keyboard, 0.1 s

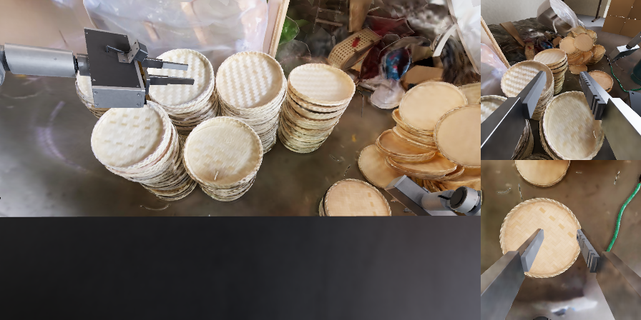R 516 723 203, 26 94 23, 66 0 -75, 39. L -119 355 386, 85 42 33, 37 0 -93, 38. Base. Camera 1049, 0 89 45, 100 0 0

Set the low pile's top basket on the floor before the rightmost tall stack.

R> f7 x1 L> f7 x1
